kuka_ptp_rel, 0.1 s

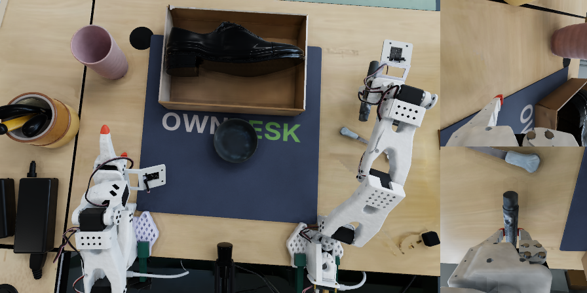R joints 11 43 -50 74 98, 310 -279 38, 36 -18 -92, 18 98 -12, 19. L joints -7 -97 77 66 -2, 151 207 48, 69 6 -73, 73 -5 68, 115. Camera 112 18 555, 12 0 -99, 7 -100 1

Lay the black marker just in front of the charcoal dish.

R: PTP_REL {A1 -0.09, A2 0.35, A3 -0.78, A4 0.54, A5 -0.09}
R: GRIP(0.0)
